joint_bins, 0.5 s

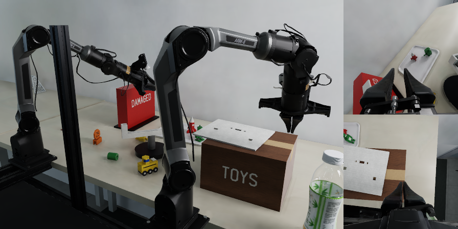R joints -46 86 -69 19 65 -59, 273 -485 218, 41 5 -91, 11 -99 0, 4. L joints -23 97 -60 24 -2 11, 445 101 227, 81 -36 -47, -58 -63 -52, 26. Camera -507 -614 491, 79 52 -31, 55 -84 0

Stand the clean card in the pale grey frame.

128 128 128 128 128 128 6 110 128 143 137 103 151 66
